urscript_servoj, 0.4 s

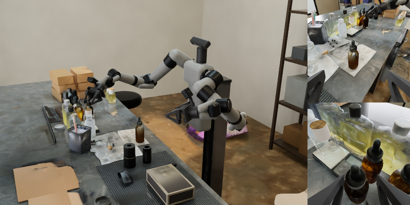R joints -30 28 -11 -102 29 48 -27, 686 -105 106, 67 60 -44, 66 -75 -1, 47. L joints 23 52 75 -116 49 39 -92, 400 409 189, 59 -78 -22, -80 -60 0, 88. Torso joints 709. Base. Camera 1009 1699 758, -35 -87 -34, -93 37 0
servoj([-0.5296, 0.4836, -0.1972, -1.7885, 0.5095, 0.8292, -0.4789]) # right
rq_move(122) # right
servoj([0.4014, 0.9106, 1.3054, -2.0210, 0.8623, 0.6765, -1.6071]) # left
rq_move(5) # left
set_torso([0.709])
set_base([0.000, 0.000, 0.0000])

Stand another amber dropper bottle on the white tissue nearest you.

servoj([-0.5397, 0.4573, -0.2070, -1.7597, 0.4940, 0.8120, -0.4801]) # right
rq_move(213) # right
rq_move(0) # left
